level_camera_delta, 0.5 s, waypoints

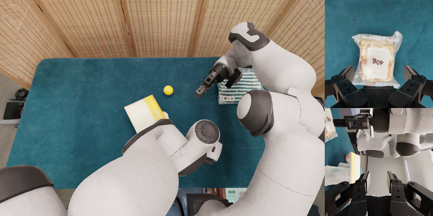R 155 665 339, -70 0 -72, 0 -100 0, 30. L 115 788 115, -1 100 -1, -42 -1 -91, 85. Camera 851, -1 93 37, 100 1 0

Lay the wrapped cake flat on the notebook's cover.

R500500500500500500501 L504551505501500499501
